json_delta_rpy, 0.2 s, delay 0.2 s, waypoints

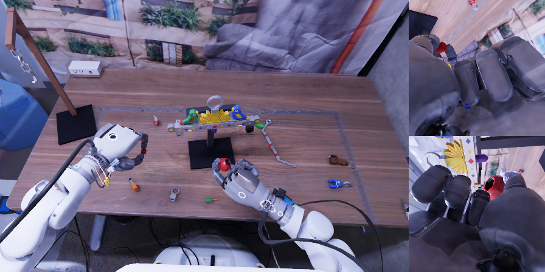R 422 -31 192, 94 24 -24, 3 -76 -66, 36, tips -51 -142 240, -49 -189 241, -19 -135 143, 4 -133 146, 21 -137 140. L 421 210 238, 39 2 -92, 92 -5 39, 11, tips -75 156 213, -77 177 215, -35 141 113, -14 141 110, 7 145 107. Camera 30 10 881, 58 4 -81, 6 -100 0

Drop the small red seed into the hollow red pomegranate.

{"right": {"position": {"x": -9.6, "y": 16.0, "z": 4.3}, "rotation": {"roll": -7.8, "pitch": -5.3, "yaw": 6.0}, "grip": 0.00, "thumb": {"thumb_x": 0.0, "thumb_y": 0.1, "thumb_z": 0.0}, "index": {"index_x": -0.1, "index_y": -0.3, "index_z": 0.0}, "middle": {"middle_x": 0.0, "middle_y": 0.0, "middle_z": 0.1}, "ring": {"ring_x": 0.0, "ring_y": 0.0, "ring_z": 0.1}}, "left": {"position": {"x": -10.9, "y": -55.7, "z": 13.7}, "rotation": {"roll": 2.3, "pitch": 3.5, "yaw": -9.3}, "grip": 0.00, "thumb": {"thumb_x": -0.3, "thumb_y": -0.6, "thumb_z": 0.3}, "index": {"index_x": 0.0, "index_y": 0.1, "index_z": 0.0}, "ring": {"ring_x": 0.0, "ring_y": 0.0, "ring_z": -0.1}, "little": {"little_x": 0.0, "little_y": 0.1, "little_z": -0.1}}}
